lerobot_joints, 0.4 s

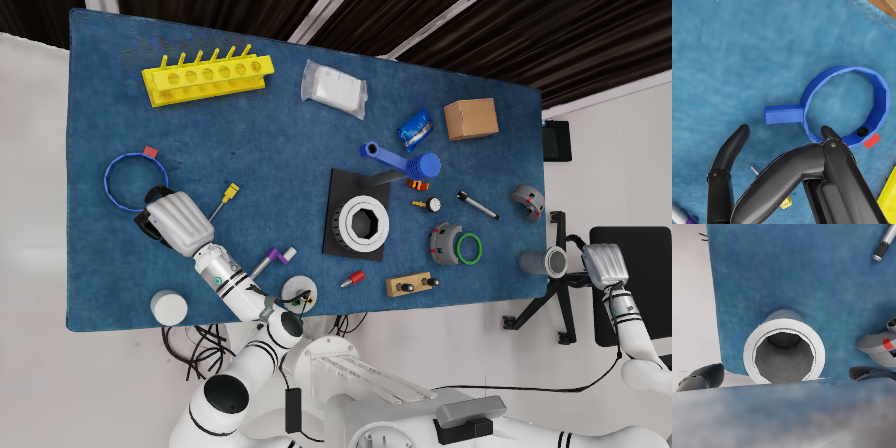R joints 27 -44 -11 -105 -61 58 -27, 316 -511 142, -1 0 -100, 100 2 -1, 98, tips -17 73 140, -26 158 146, -26 72 85, -38 80 64, -56 81 57. L joints -35 -94 -19 -86 15 88 76, 405 445 56, 13 6 -99, 91 39 14, 69, tips 29 84 125, 48 146 139, 41 79 83, 54 82 67, 68 86 54. Camera 345 507 967, 6 -42 -91, -1 -91 42
{"right_j1.pos": 26.5, "right_j2.pos": -44.0, "right_j3.pos": -11.1, "right_j4.pos": -104.7, "right_j5.pos": -61.1, "right_j6.pos": 58.4, "right_j7.pos": -26.6, "right_grip.pos": 100, "right_thumb_x.pos": -16.5, "right_thumb_y.pos": 72.6, "right_thumb_z.pos": 139.6, "right_index_x.pos": -26.0, "right_index_y.pos": 157.7, "right_index_z.pos": 146.2, "right_middle_x.pos": -25.8, "right_middle_y.pos": 71.6, "right_middle_z.pos": 85.4, "right_ring_x.pos": -37.6, "right_ring_y.pos": 79.9, "right_ring_z.pos": 64.4, "right_little_x.pos": -55.7, "right_little_y.pos": 81.0, "right_little_z.pos": 57.0, "left_j1.pos": -35.3, "left_j2.pos": -94.1, "left_j3.pos": -19.3, "left_j4.pos": -85.6, "left_j5.pos": 14.5, "left_j6.pos": 87.9, "left_j7.pos": 76.3, "left_grip.pos": 71, "left_thumb_x.pos": 29.1, "left_thumb_y.pos": 84.3, "left_thumb_z.pos": 124.9, "left_index_x.pos": 47.9, "left_index_y.pos": 146.0, "left_index_z.pos": 138.6, "left_middle_x.pos": 40.6, "left_middle_y.pos": 79.3, "left_middle_z.pos": 83.0, "left_ring_x.pos": 53.7, "left_ring_y.pos": 82.0, "left_ring_z.pos": 66.9, "left_little_x.pos": 68.0, "left_little_y.pos": 85.6, "left_little_z.pos": 54.2}

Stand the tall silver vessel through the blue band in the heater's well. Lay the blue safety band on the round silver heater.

{"right_j1.pos": 25.5, "right_j2.pos": -48.3, "right_j3.pos": -11.1, "right_j4.pos": -101.7, "right_j5.pos": -60.6, "right_j6.pos": 59.7, "right_j7.pos": -27.6, "right_grip.pos": 100, "right_thumb_x.pos": -16.5, "right_thumb_y.pos": 72.6, "right_thumb_z.pos": 139.6, "right_index_x.pos": -26.0, "right_index_y.pos": 157.7, "right_index_z.pos": 146.2, "right_middle_x.pos": -25.8, "right_middle_y.pos": 71.6, "right_middle_z.pos": 85.4, "right_ring_x.pos": -37.6, "right_ring_y.pos": 79.9, "right_ring_z.pos": 64.4, "right_little_x.pos": -55.7, "right_little_y.pos": 81.0, "right_little_z.pos": 57.0, "left_j1.pos": -35.4, "left_j2.pos": -97.5, "left_j3.pos": -18.4, "left_j4.pos": -79.3, "left_j5.pos": 15.5, "left_j6.pos": 85.3, "left_j7.pos": 74.4, "left_grip.pos": 70, "left_thumb_x.pos": 29.1, "left_thumb_y.pos": 84.2, "left_thumb_z.pos": 124.9, "left_index_x.pos": 47.9, "left_index_y.pos": 146.1, "left_index_z.pos": 138.6, "left_middle_x.pos": 40.6, "left_middle_y.pos": 79.3, "left_middle_z.pos": 83.0, "left_ring_x.pos": 53.7, "left_ring_y.pos": 82.0, "left_ring_z.pos": 66.9, "left_little_x.pos": 68.0, "left_little_y.pos": 85.6, "left_little_z.pos": 54.2}
